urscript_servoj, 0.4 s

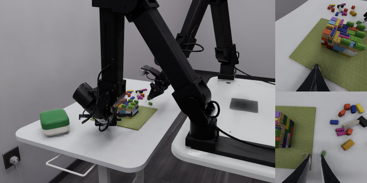R joints 57 108 44 -1 27 46, 263 -52 43, 56 6 -83, 6 -100 -3, 23. L joints -3 123 39 30 47 47, 345 154 16, 33 -75 -57, -91 -41 1, 0. Camera -72 841 409, 38 -86 -34, -91 -40 0
servoj([0.9891, 1.8770, 0.7638, -0.0215, 0.4740, 0.8115]) # right
rq_move(188) # right
servoj([-0.0541, 2.1399, 0.6793, 0.5209, 0.8129, 0.8227]) # left
rq_move(255) # left

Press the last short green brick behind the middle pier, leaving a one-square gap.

servoj([0.9716, 2.0004, 1.0357, -0.4844, 0.4504, 1.3027]) # right
rq_move(190) # right
